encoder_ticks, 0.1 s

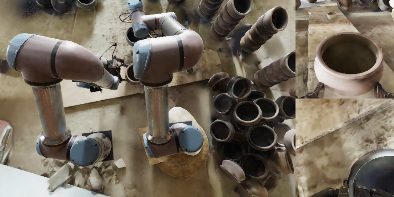R joints 94 -45 88 -127 -101 22, 658 -108 81, -7 -20 -98, 29 93 -21, 9. L joints 73 -45 128 -178 -138 -97, 427 33 57, -15 -72 -68, -98 21 -1, 88. Camera 77 4 1119, 16 -8 -98, -12 -99 6
3115,1532,3047,603,901,2297,9,2878,1535,3504,20,480,949,88

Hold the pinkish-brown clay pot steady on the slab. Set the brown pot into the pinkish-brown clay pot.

3118,1451,3085,645,902,2300,0,2878,1535,3504,20,480,949,88
